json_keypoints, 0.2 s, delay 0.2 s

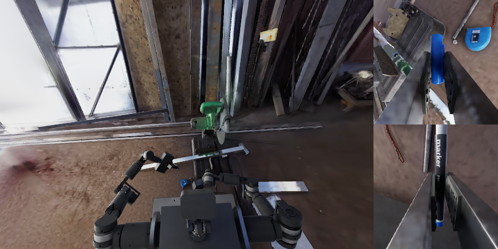R 318 -66 127, -5 17 -98, 28 -94 -18, 9. L 479 129 208, -3 -71 -71, -60 58 -56, 11. Camera -47 22 1396, 64 0 -77, -4 -100 -3
{"right": {"points": [324.4, -86.5, 245.0, 313.9, -52.8, 129.4, 321.9, -79.8, 124.4]}, "left": {"points": [482.5, 214.2, 292.8, 470.1, 138.3, 199.3, 488.6, 120.4, 216.5]}}

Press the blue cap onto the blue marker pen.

{"right": {"points": [338.1, -67.8, 304.8, 317.7, 2.8, 209.4, 322.3, -13.4, 198.5]}, "left": {"points": [486.8, 222.6, 325.5, 471.7, 133.4, 246.0, 478.3, 121.5, 260.7]}}
